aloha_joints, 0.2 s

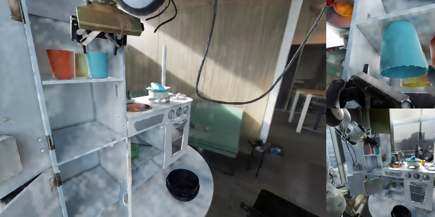R joints -4 -3 31 -108 -42 137 61, 646 234 684, 70 -17 -70, 22 98 -1, 87. Camera 131 413 643, 71 -65 -27, -67 -75 4
[-0.075, -0.057, 0.536, -1.879, -0.727, 2.384, 1.071, 0.99]

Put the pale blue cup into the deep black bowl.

[-0.075, 0.000, 0.539, -1.834, -0.752, 2.394, 1.084, 1.00]
